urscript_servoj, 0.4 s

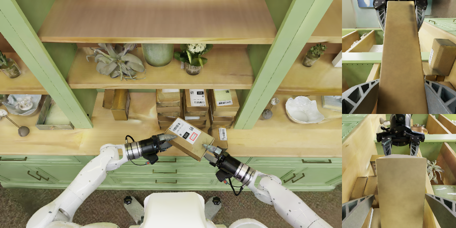R joints 44 16 -84 -114 -46 -25 -34, 385 -143 201, 58 81 0, 0 1 100, 73. L joints -111 36 132 -100 45 -40 11, 431 -7 204, 28 -96 -1, 1 1 -100, 48. Camera -3 3 1085, 54 0 -84, -1 -100 -1
servoj([0.7674, 0.2722, -1.4660, -1.9945, -0.8037, -0.4280, -0.5861]) # right
rq_move(40) # right
servoj([-1.9363, 0.6320, 2.3096, -1.7426, 0.7768, -0.6962, 0.1836]) # left
rq_move(114) # left

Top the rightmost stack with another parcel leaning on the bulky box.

servoj([0.8291, 0.2659, -1.5260, -1.9984, -0.7955, -0.4153, -0.5723]) # right
rq_move(38) # right
rq_move(244) # left
